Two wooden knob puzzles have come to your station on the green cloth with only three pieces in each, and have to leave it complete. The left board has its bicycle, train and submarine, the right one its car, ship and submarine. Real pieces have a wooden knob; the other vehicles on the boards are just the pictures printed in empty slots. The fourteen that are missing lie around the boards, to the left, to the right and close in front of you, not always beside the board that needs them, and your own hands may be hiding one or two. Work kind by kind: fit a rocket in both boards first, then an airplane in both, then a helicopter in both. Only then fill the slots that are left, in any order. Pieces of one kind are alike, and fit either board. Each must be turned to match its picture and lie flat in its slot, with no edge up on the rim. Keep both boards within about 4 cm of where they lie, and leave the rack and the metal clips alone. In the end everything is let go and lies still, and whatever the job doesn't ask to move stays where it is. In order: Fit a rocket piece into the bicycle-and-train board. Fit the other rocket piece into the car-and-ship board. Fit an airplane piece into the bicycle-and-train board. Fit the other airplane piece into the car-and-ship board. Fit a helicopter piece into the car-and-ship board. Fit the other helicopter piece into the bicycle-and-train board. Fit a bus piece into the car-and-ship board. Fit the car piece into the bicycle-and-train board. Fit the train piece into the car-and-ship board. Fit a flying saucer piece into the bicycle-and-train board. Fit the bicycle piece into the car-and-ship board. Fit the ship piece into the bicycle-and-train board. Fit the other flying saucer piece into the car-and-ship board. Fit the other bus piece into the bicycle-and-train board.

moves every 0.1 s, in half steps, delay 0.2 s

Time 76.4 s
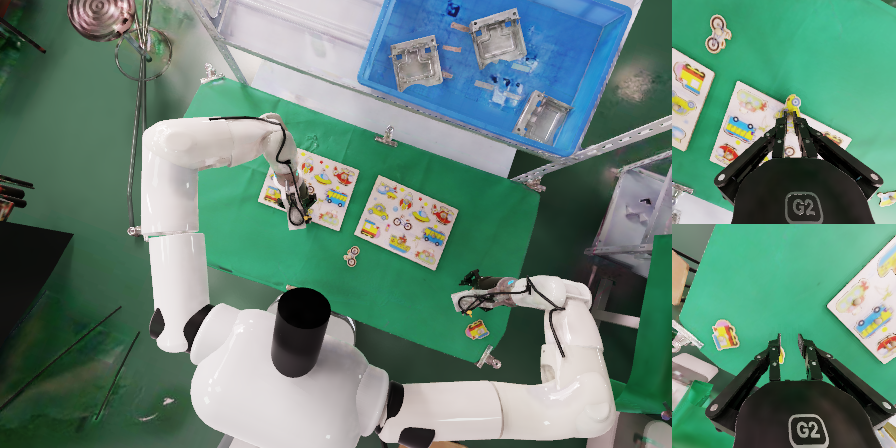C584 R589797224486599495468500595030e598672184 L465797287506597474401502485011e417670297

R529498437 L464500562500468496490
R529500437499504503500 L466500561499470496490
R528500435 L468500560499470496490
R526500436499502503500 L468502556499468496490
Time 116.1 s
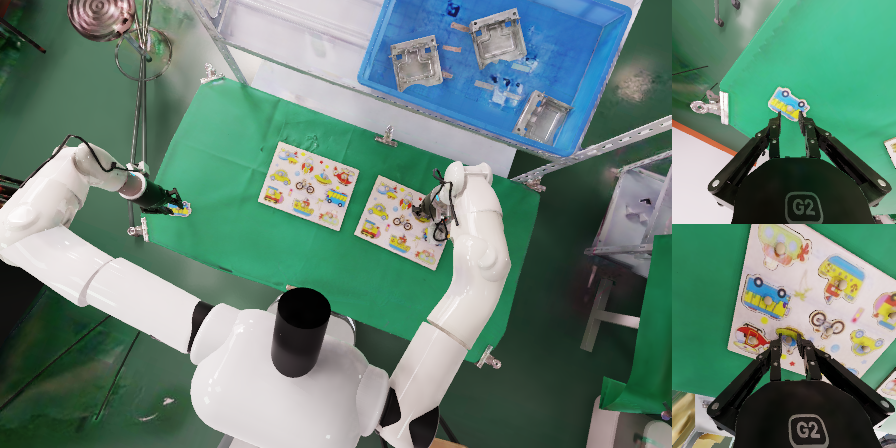C584 R562806283499600493400499502028e563680246 L366803289506599490587500549030e358668259

R501482502 L498512505501498502493
R501480502 L499506503500500500472
R503478501 L499502503500500500475
R504478499 L497500503501500502485
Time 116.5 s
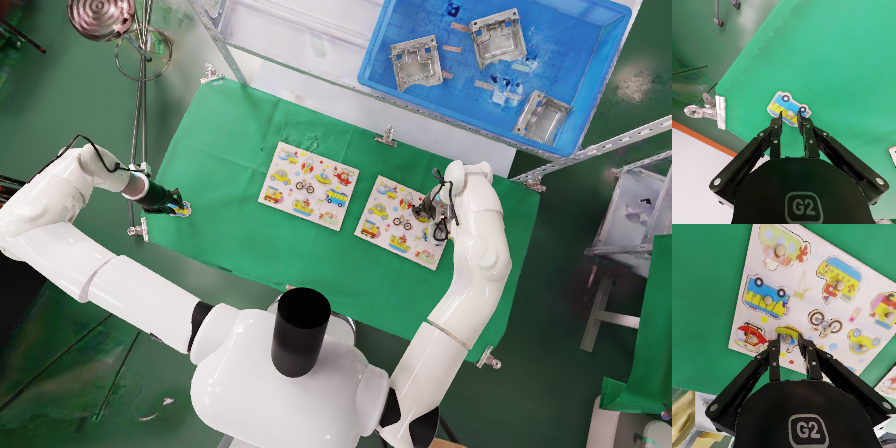C584 R562805283499600493400499501030e563679246 L365806290506599490587500549020e360668261

R506480498502500499500e519480488 L498500501501500502490
R506486498e515486490 L496502501500502500490
R507488501 L496496501500506500490
R508490503 L498488501500510500490
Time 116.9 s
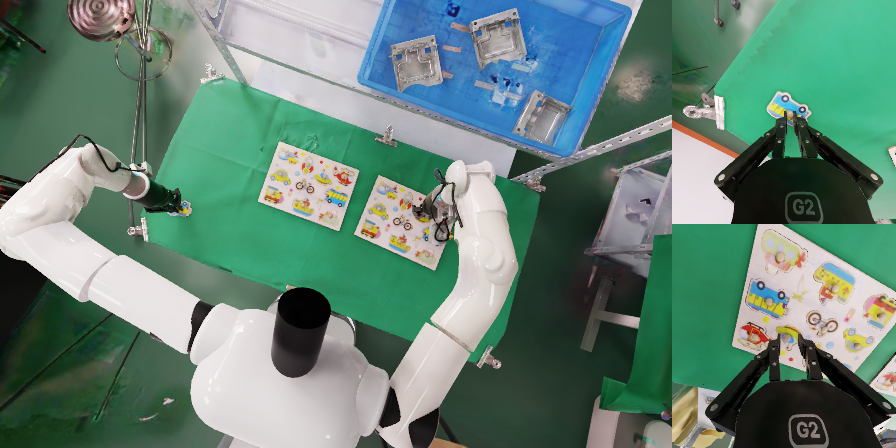C584 R562801282499600493400499501030e565676245 L366806290506599490587500549010e360668262

R507490501 L499484498500514500490
R508490499 L498486494498514501490
R506490498 L499492496498510501490
R502494499
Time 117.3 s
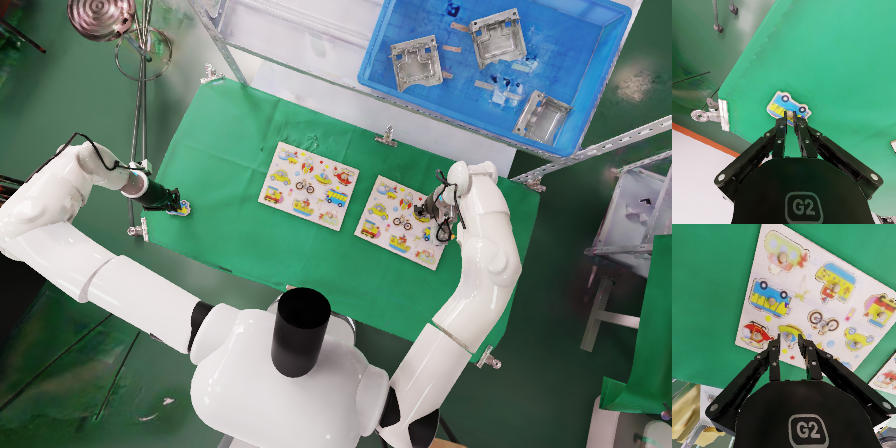C584 R563800283499600493400499501030e566675244 L365804290505599489590500543010e360667261

R502496499
R503496501
R503496501
R503496501
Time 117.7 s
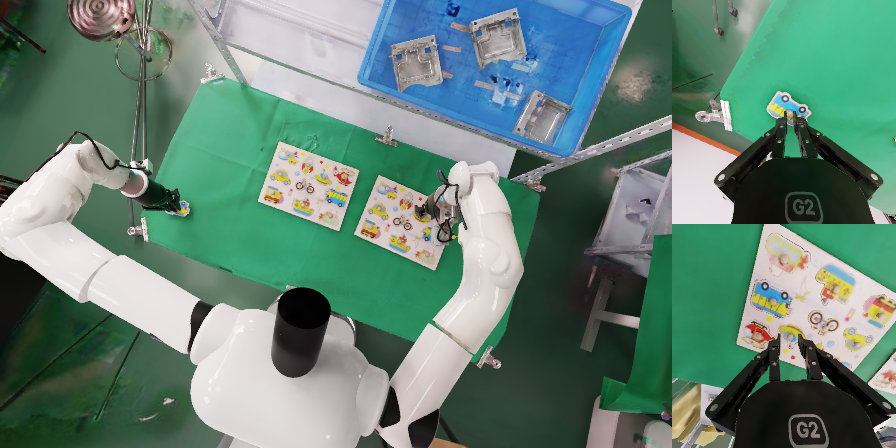C584 R563800282499600493400499501030e566675244 L365804290505599489591500540010e360667262

hold
R504494499 L513480501498516501490
R507490495503500501500 L527462502496532501490
R510488494e520486486 L548464507496538501490
R517488495 L556478506496538501490
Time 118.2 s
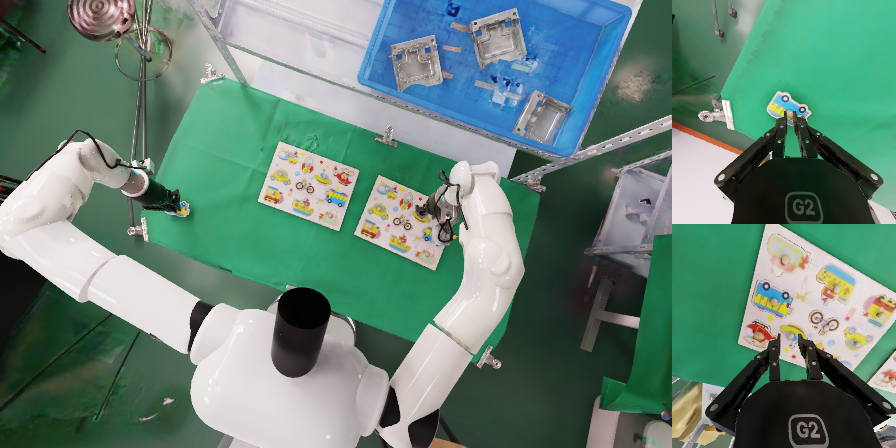C584 R563799282499600494400499501030e567674243 L367801290503599487594501534010e361666263

R516488496 L562488505496540500490
R513490495 L561496508496540500490
R514490492 L565498506495540498490
R513492490 L565500506495540498490
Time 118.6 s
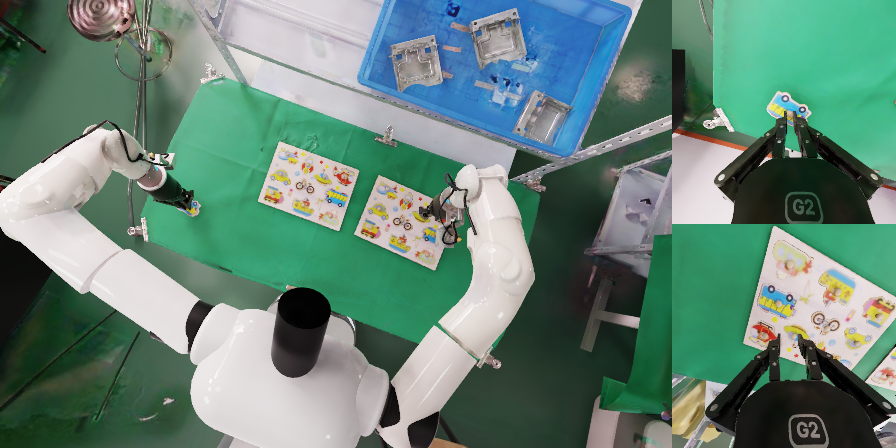C584 R566797281499600495400499501030e570672241 L377797290499599484600502507010e366661269

R513492490 L564500504496538495490
R515492490502500499500 L567500506495538493490
R516492491 L566500504495538493490
R519492494 L567500506495538493490
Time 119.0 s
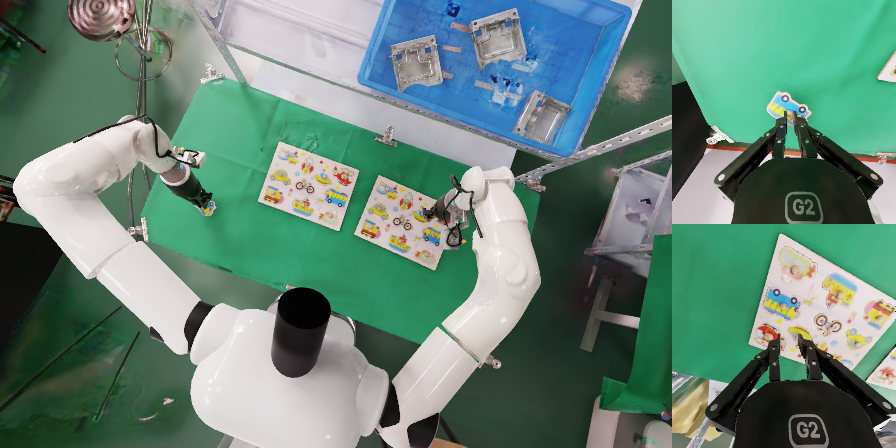C584 R568795279499600495400499501030e572671239 L390797291496598481598500478010e376659278

R517494495 L566500504494538491490
R516494491 L564500504496538491490
R517494489 L564500503496538491490
R517494489 L565500502496538491490
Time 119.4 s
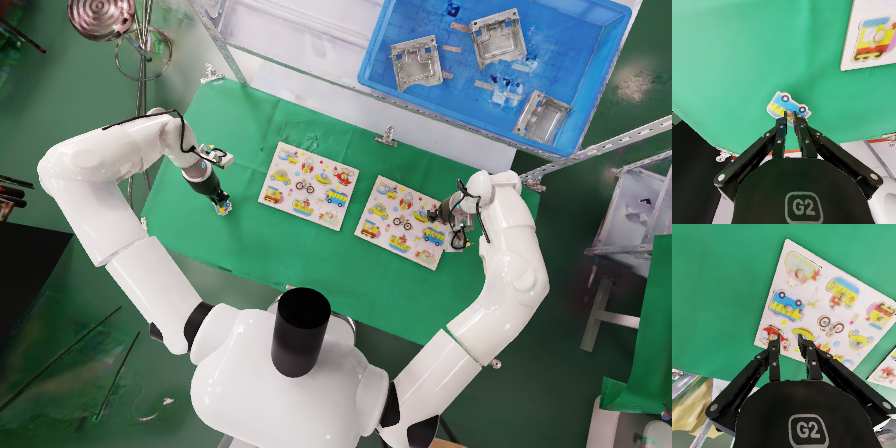C584 R571794278499600496400499501030e574669237 L403797293496598479588493452010e384659285

R517494489502502499500 L566500504496536489490
R518494491 L564500503497536488490
R519494493 L564500503497536488490
R517494493 L565500502499538486490
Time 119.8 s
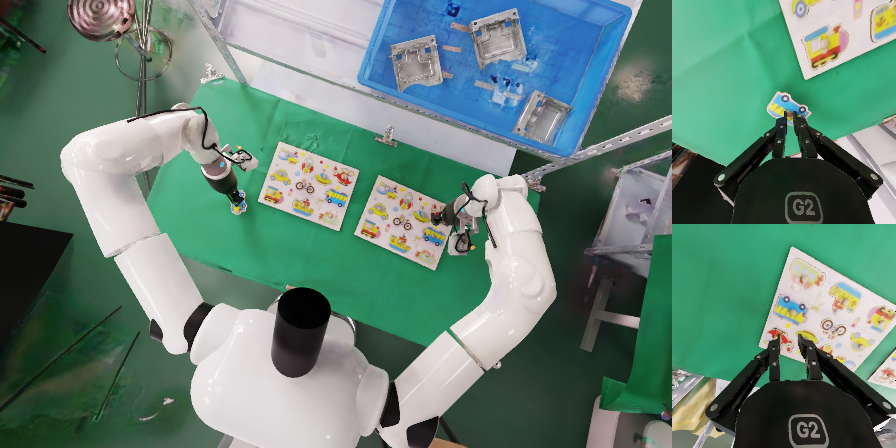C584 R573793276499600496400499502030e576668235 L415797294497597477571486431010e392661289

R516494491 L564500504499536486490
R518494491 L562500503499536487490
R518494491502500499500 L566500504501536487490
R518494491 L565500502501536487490
